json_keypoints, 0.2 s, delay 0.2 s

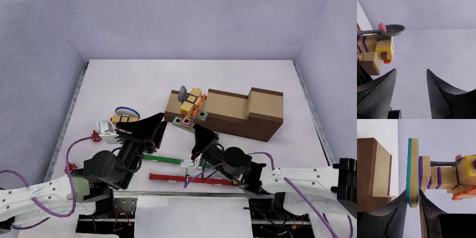R 227 -12 193, 69 72 -8, 12 -1 99, 15. L 180 96 335, 94 -33 6, -4 7 100, 45. Camera -110 32 836, 51 2 -86, 1 -100 -2
{"right": {"points": [143.6, -98.4, 202.1, 224.5, -12.1, 175.2, 228.9, -12.5, 210.4]}, "left": {"points": [67.4, 135.6, 327.6, 179.2, 98.2, 367.2, 181.7, 93.6, 302.6]}}

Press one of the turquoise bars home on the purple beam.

{"right": {"points": [138.8, -77.8, 218.3, 218.3, 12.2, 208.7, 218.8, 11.7, 228.7]}, "left": {"points": [67.6, 129.3, 306.1, 179.0, 84.4, 338.1, 179.3, 85.5, 273.7]}}
